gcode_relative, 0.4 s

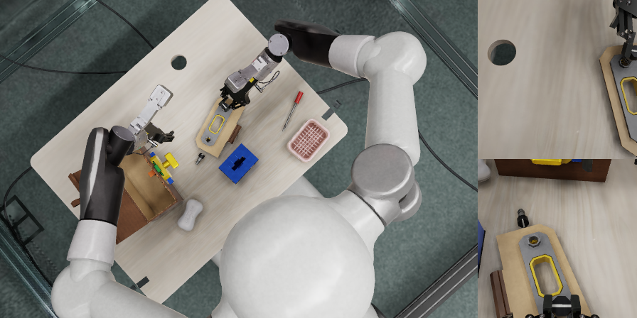R 388 -157 68, 2 82 -57, 100 -2 0, 18. L 463 28 104, 6 -40 -92, -98 -19 1, 69. Camera 182 -22 1421, 5 -4 -100, -67 -74 0

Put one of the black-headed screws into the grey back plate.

T1 G91 G1 X-0.4 Y-0.4 Z-2.3 A-1.2 B-0.5 C-0.1 S0.0
T2 G91 G1 X0.0 Y0.0 Z0.0 A0.0 B0.0 C0.0 S69.2
